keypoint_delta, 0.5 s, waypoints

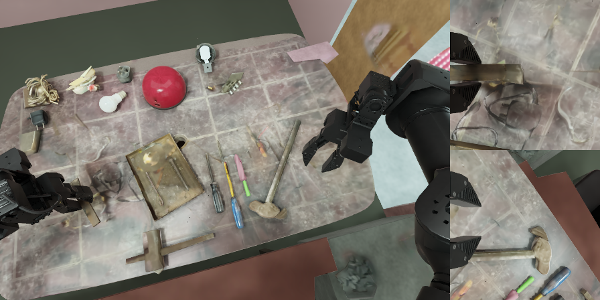R 254 655 197, -13 95 -30, -92 0 39, 42. L -401 689 97, 0 100 1, 80 -1 60, 27. Camera 774, 0 94 34, 100 0 0

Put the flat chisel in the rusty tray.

R500500500504500498496500502 L679504572481500481522500516
